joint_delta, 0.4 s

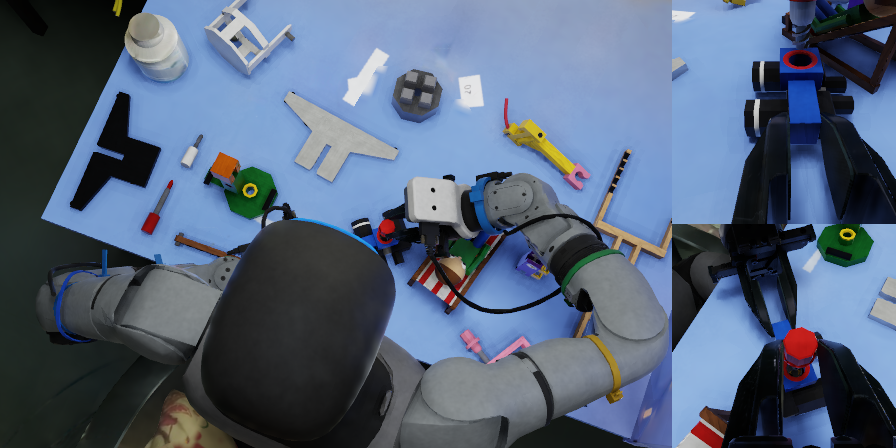R joints -67 -56 84 2 46 -11 54, 200 -25 95, -33 74 -59, 92 39 -2, 19. L joints 7 51 -52 -15 -17 -16 6, 166 18 32, 61 -75 -27, -78 -63 0, 16. Camera -14 -32 1008, 20 8 -98, 36 -93 0

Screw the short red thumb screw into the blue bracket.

R508510502517494487502481 L500500500500500500500484
